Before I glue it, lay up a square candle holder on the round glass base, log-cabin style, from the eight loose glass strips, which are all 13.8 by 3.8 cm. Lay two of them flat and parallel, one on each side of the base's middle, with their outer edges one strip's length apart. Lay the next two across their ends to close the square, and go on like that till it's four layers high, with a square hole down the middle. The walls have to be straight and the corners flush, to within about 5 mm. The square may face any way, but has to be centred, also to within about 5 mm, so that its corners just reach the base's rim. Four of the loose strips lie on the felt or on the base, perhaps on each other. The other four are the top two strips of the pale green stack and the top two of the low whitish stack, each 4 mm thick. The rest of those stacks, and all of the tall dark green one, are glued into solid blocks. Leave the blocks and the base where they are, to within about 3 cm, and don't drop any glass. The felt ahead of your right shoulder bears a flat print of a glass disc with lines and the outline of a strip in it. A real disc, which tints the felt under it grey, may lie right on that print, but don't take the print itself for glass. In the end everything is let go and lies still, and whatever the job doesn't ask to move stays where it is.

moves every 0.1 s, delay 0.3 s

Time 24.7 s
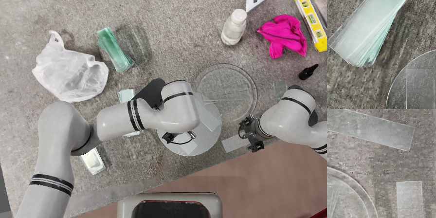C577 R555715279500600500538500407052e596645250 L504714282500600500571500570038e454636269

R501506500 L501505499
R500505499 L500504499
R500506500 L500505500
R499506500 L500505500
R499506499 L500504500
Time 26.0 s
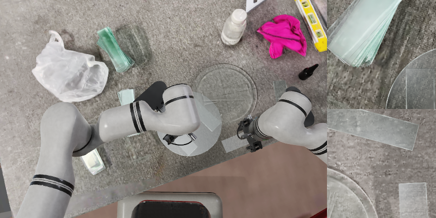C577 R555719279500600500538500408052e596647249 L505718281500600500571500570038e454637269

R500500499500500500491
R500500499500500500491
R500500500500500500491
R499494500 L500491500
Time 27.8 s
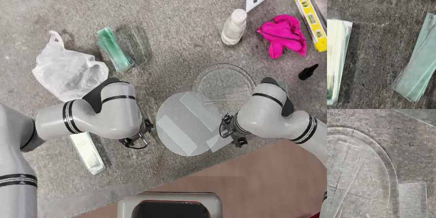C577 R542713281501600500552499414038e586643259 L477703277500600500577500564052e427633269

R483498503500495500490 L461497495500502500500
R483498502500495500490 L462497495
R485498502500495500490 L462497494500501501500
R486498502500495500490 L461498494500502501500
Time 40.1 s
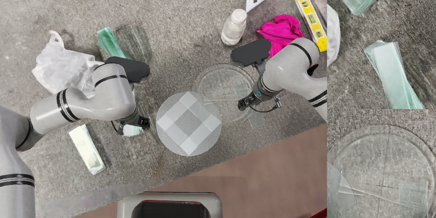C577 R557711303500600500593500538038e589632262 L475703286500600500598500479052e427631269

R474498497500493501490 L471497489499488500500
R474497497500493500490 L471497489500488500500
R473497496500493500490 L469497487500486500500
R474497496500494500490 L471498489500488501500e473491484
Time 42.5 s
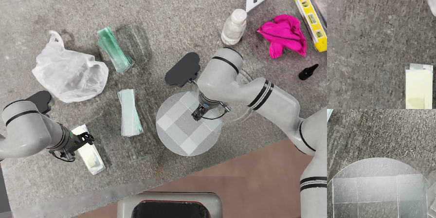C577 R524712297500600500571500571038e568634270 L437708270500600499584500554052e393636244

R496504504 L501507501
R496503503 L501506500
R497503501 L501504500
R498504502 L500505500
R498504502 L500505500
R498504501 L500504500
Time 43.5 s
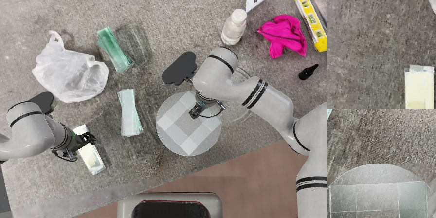C577 R522715299500600500571500571038e565635270 L437711271500600500584500554052e394638244

hold
hold
hold
R500500499500500500514 L500500499500501500477
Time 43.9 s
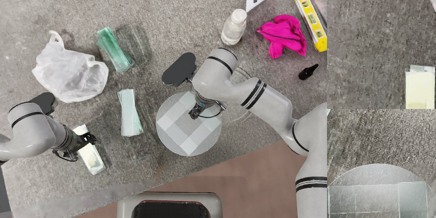C577 R522716299500600500571500571038e565635270 L437712271500600500584500554052e394638244

R500500500500500500510 L500500500500501500477
R501500500500500500507 L500500500500500500484
L500500500500500500492
L500500500500500500492
L500500500500500500492
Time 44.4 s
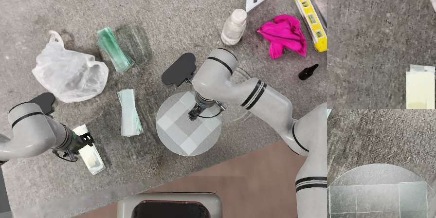C577 R522716299500600500570500571048e565636270 L437712270500600500584500554038e394638244

R502492500 L501490500
R504485500 L503481500
R515485499500502500500 L516480504501499501490
R526488498500504500500 L528484506500498501490
R530492497500505500500 L533487506500500499490
R531494497500505500500 L533492506500499499490
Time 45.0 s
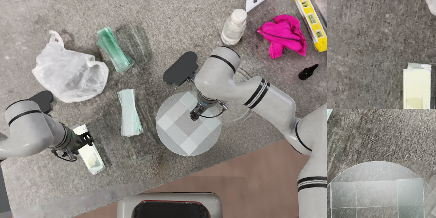C577 R523713299500600500570500571048e566634270 L438709270501600499584500554038e394636245

R532495497500505500500 L535497506500498500490
R535496497500506500500 L538498507500499500490
R522498498500504500500 L525498505
R523498497500504500500 L525499504500499500490
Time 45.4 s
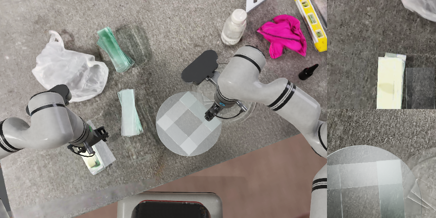C577 R533710298500600500573500568048e576633268 L449704273500600499582500558038e403635255

R527497497500504500500 L531501505
R536497496500505500500 L539500506501499499490e532495517
R522497497500503500500 L526500504e520493510
R523498497500504500500e513503490 L525499505500499500490
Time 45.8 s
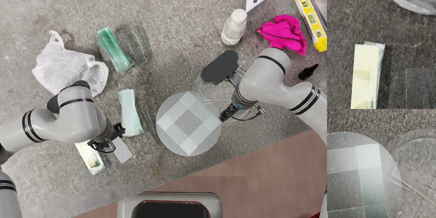C577 R545708296500600500578500563048e585633264 L462703275499600499579501561038e414635263

R527497497500504500500e517503487 L530500506500497500490
R537498496499505499500 L539500506
R522497498500503500500 L525500503500500500490
R522497497500504500500 L526500503500499500490
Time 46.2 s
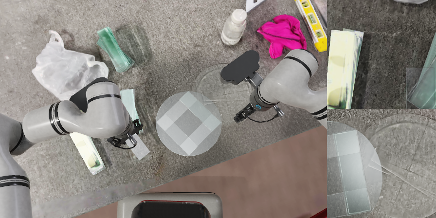C577 R555707295500600500581500559048e592633260 L474704278500600499577501563038e424633268

R527497496500504501500 L530502505500497500490
R534497496500505500500 L538502505
R522498498500504500500 L525501502
R518498498500503500500 L521504502500499500490
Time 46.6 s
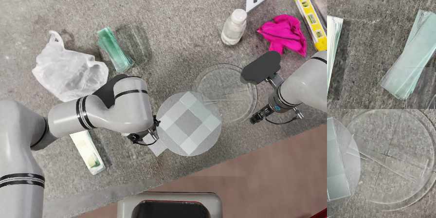C577 R564706294500600500583500555048e598632256 L483704280499600500576501565038e434633270

R517498498501503500500 L519507503
R519498498500504500500 L521507502500499500490
R514498499500503500500 L517506501
R510498500 L512504501500499500490
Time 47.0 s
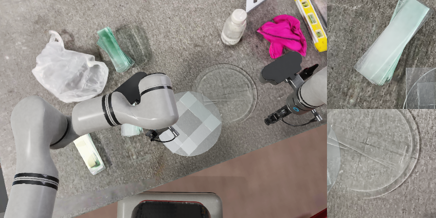C577 R575706293500600500586500551048e604631250 L495705282500600500574500567038e445632271

R508499500500502500500 L507505500
R507499500500503501500 L505506500
R506499500 L504507500500499500490
R506499500501502500500 L503506500
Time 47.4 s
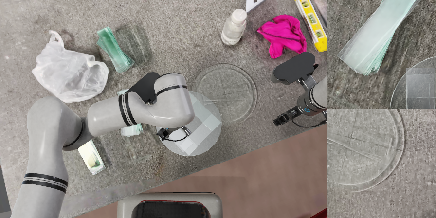C577 R581705292501600500588500547048e606630248 L501708283500600500573500569038e451632271

R505499500 L503505500500499500490
R505499500500502500500 L503505500
R505499500 L502505500500498500490
R504499500500502500500 L502504500
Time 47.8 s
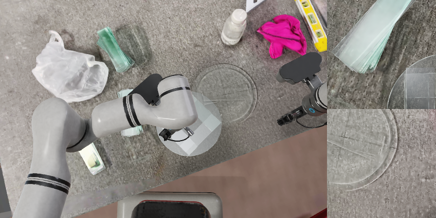C577 R583705292500600500589500545048e607630246 L502710283500600500572500570038e452633270

R502499500 L501502500
hold
hold
hold
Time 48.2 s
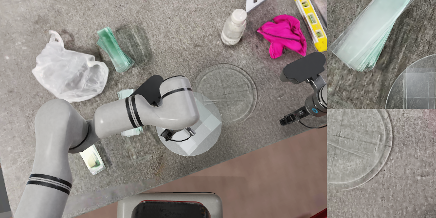C577 R585705292500600500590500543048e608629246 L503712283500600500570500571038e453634270

L502502498
L504504496
L504503496
L503504497
L502504498
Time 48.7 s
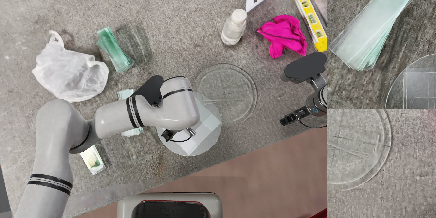C577 R585705292500600500590500543048e608629246 L504712283500600500570500571038e453634270

L502504498
L501505499
L500506500
L500506500
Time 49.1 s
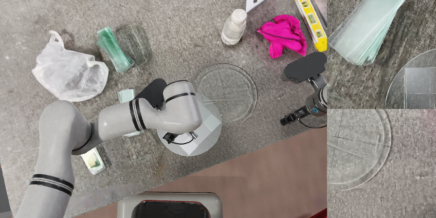C577 R585705292500600500591500543048e608629246 L505714282500600500571500571038e454635269

L500503500
hold
hold
hold
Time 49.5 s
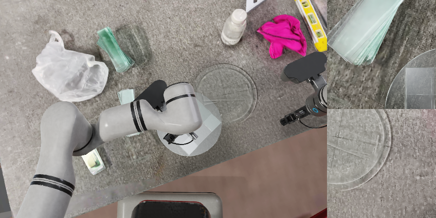C577 R585705292500600500591500543048e608629246 L505716282500600500570500571038e454636269

L500500500500500500514
L500500500500500500511
L500500500500500500508
hold
hold
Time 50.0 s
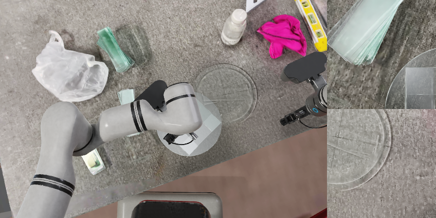C577 R585705292500600500591500543048e608629246 L505716282500600500570500571043e454636269

hold
L500494500
L499487500
L490481504500508500500
L481479509500515500500
L472482514500515500505
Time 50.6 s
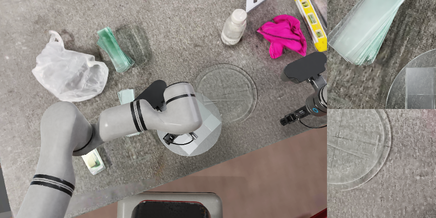C577 R585705292500600500591500543048e608629246 L505715281500600499570501571047e454636269

L468486515500513500505
L474490512500509500500
L474491512501510500500
L471491512500513500500
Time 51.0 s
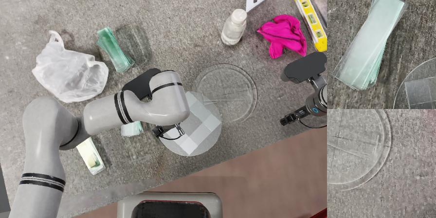C577 R585705292500600500591500543048e608629246 L497708285500600499583501555050e448632271

L473493511500509500500
L475493511500509500500
L475493511500511500500
L475493511500509500500
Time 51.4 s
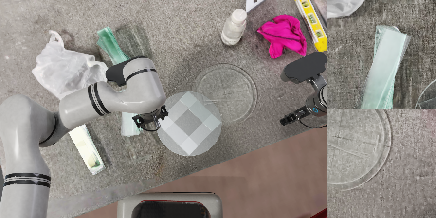C577 R585705292500600500591500543048e608629246 L487705289499600499591501541052e439630272

L480496508500509500500
L484498506500509500500e489503497
L488499505500508500500e491503497
L489500504500506500500
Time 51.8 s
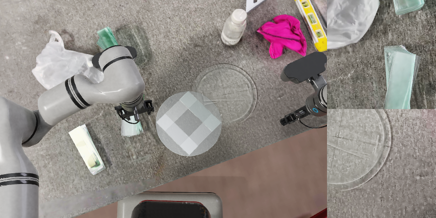C577 R585705292500600500591500543048e608629246 L477702293499600500596501528052e432628271

L493500503500504500500
L495502502500504500500
L496503502500505500500
L495504502500506500500
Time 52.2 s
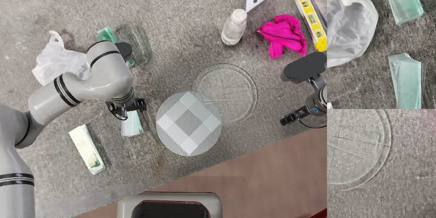C577 R585705292500600500591500543048e608629246 L472702295499600500599501515052e428628270

L496504502500506500500
L496504502500505500500
L496503502500504500500
L497502501
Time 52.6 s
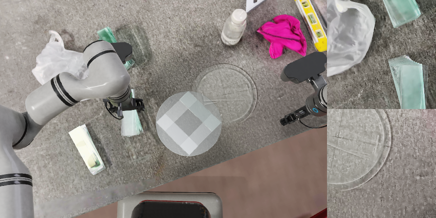C577 R585705292500600500591500543048e608629246 L470703296500600500600500507052e427628270

hold
hold
hold
L500503500
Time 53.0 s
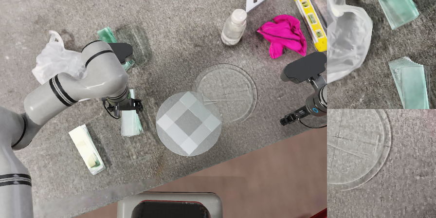C577 R585705292500600500591500543048e608629246 L469704296500600499600500502052e426629269

L500506500
L500505500500499500500
L501505499
L501505499
L501505499
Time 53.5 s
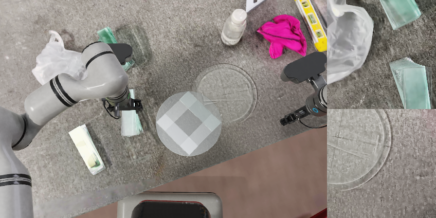C577 R585705292500600500591500543048e608629246 L469705296499600500600501502052e426629269

L501505500
L500505500
L500503499
hold
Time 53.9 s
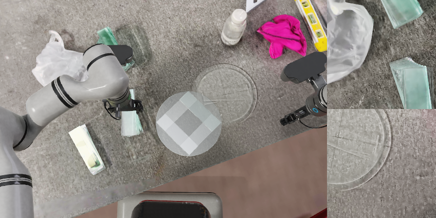C577 R585705292500600500591500543048e608629246 L469707296499600500600501503052e426630269

hold
hold
L501501499500499500477
L500501500500499500477
L500500500500500500484
